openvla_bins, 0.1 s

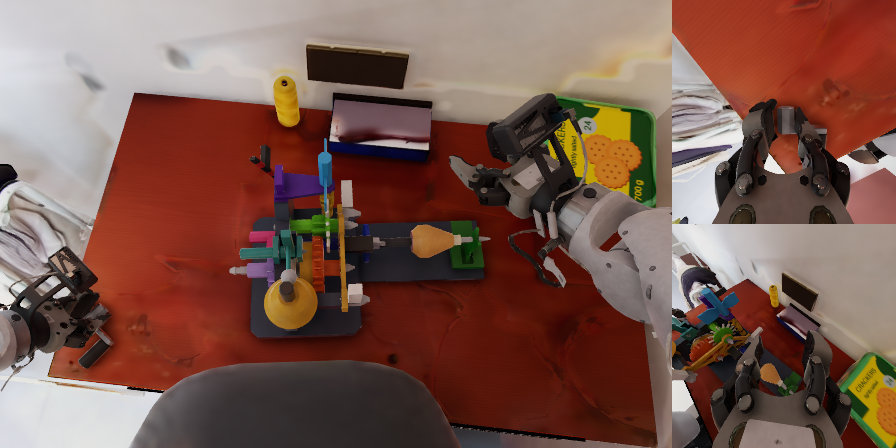R 173 -96 641, -58 -55 60, 78 -58 23, 58. L -397 148 839, 33 -6 94, 75 62 -22, 23. Camera 852, 0 -37 -93

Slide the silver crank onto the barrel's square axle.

128 128 128 128 128 128 124 128 126 122 128 128 128 0
